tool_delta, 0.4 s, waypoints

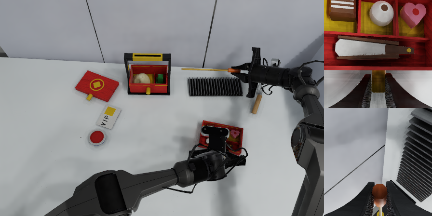R 256 732 572, -62 54 57, -3 71 -70, 14. L 181 808 293, 28 85 44, 96 -20 -22, 14. Camera 827, 0 87 50, 100 0 0

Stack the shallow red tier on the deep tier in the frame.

R500499500499500500486 L513496480500499501486
